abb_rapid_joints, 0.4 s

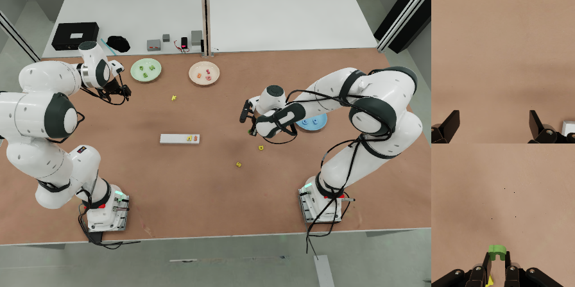R joints 23 1 21 -155 12 162 -35, 306 -218 91, 3 13 -99, 93 -36 -2, 22. L joints 58 -11 -65 -139 -12 134 2, 471 476 185, 0 0 -100, 1 -100 0, 89. Camera -311 2 1197, 45 -2 -89, -4 -100 0
T_ROB_R: MoveAbsJ [23.2,1.0,21.2,-154.5,11.8,161.7,-35.0], vmax, fine, tool0;
T_ROB_R: g_MoveTo 21.8;
T_ROB_L: MoveAbsJ [57.9,-10.6,-64.9,-139.1,-12.2,133.9,1.5], vmax, fine, tool0;
T_ROB_L: g_MoveTo 89.0;

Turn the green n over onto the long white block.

T_ROB_R: MoveAbsJ [25.5,-0.6,21.2,-155.2,39.4,162.9,-79.0], vmax, fine, tool0;
T_ROB_R: g_MoveTo 0.0;
T_ROB_L: g_MoveTo 88.9;
